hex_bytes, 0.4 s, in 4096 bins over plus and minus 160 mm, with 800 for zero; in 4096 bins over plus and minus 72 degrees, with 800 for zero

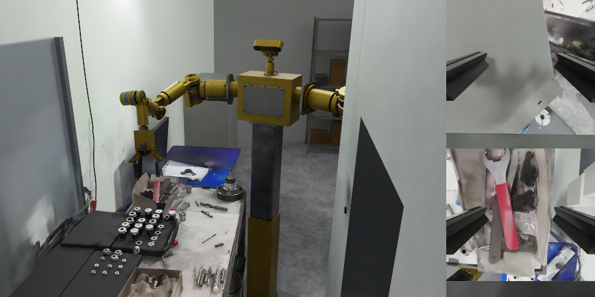R -348 750 1652, 7 96 -28, -99 11 13, 91. L 614 442 1648, -38 64 -66, -57 40 72, 91. Camera 865, 0 34 94, 100 0 0

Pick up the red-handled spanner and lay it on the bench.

9866B89427B57FE69E000800800800800800800000
